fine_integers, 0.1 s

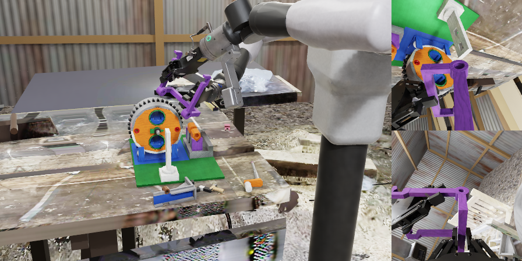R 448 50 195, 49 87 8, 42 -15 -89, 12. L 489 55 257, 67 -47 -57, 68 71 20, 23. Camera 489 1137 531, -6 -93 -36, -100 6 0
44815,4986,19461,-15370,438,-7843,1185,48897,5459,25739,9180,19865,-2094,2311

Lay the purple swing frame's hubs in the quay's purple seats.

44818,4975,19440,-15365,450,-7837,0,49284,5313,25371,9133,19870,-2084,2242
